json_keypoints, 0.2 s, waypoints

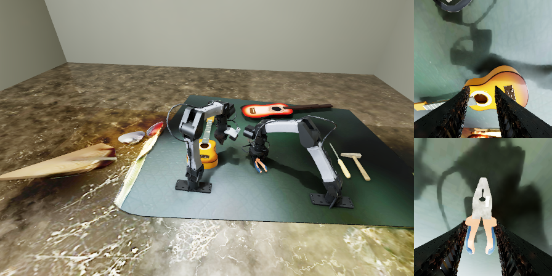R 234 7 34, 0 -1 -100, 43 -90 1, 50. L 254 224 148, 12 -7 -99, -93 34 -13, 44. Camera -812 170 914, 81 11 -57, 14 -99 0
{"right": {"points": [233.3, 8.8, 153.9, 218.8, 38.7, 33.4, 248.5, -24.6, 34.4]}, "left": {"points": [239.6, 232.0, 267.3, 223.9, 235.1, 144.1, 283.6, 213.2, 152.6]}}

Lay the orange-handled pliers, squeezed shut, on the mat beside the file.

{"right": {"points": [231.8, 7.7, 200.3, 226.0, 18.9, 80.1, 238.3, -7.2, 80.6]}, "left": {"points": [239.3, 231.4, 267.2, 223.5, 235.6, 144.1, 283.2, 213.8, 152.3]}}
